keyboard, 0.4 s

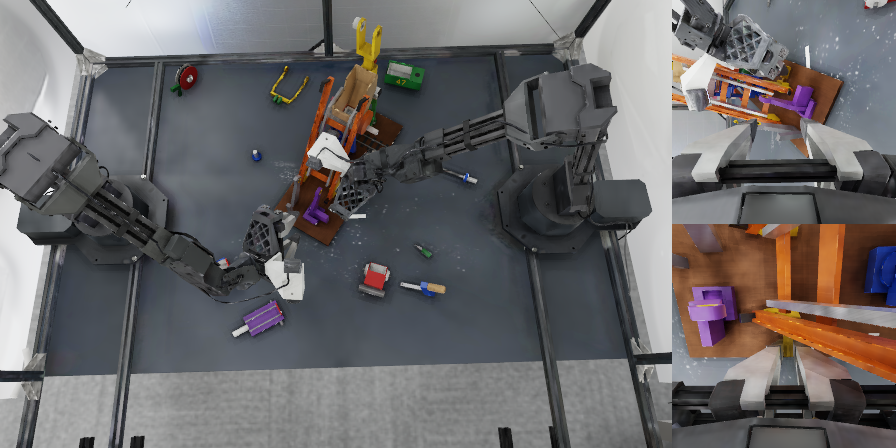R 18 939 366, -24 96 13, 52 1 86, 9. L -97 849 266, 55 53 65, -3 79 -62, 48. Camera 968, -1 95 30, 100 1 0

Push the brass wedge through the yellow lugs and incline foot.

R> a6 w4 x9
